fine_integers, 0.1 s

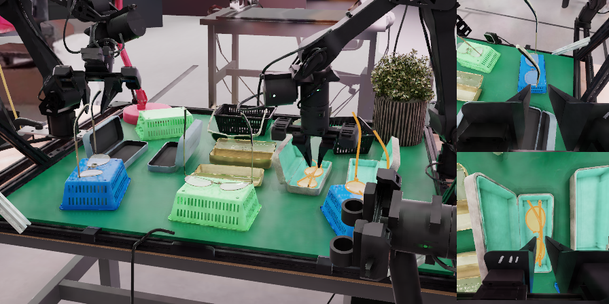R -55 -170 43, 19 -4 -98, -10 -99 2, 14. L -149 287 156, -65 -14 -74, -23 97 1, 28. Camera -1178 -266 485, 91 23 -35, 25 -97 0
-5467,-16991,4283,30957,-1496,2942,1444,-14949,28651,15589,2806,-23949,928,2787

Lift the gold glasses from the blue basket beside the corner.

-5465,-17298,7028,30938,-1492,2948,1549,-15729,28386,14779,2929,-23950,1052,2764
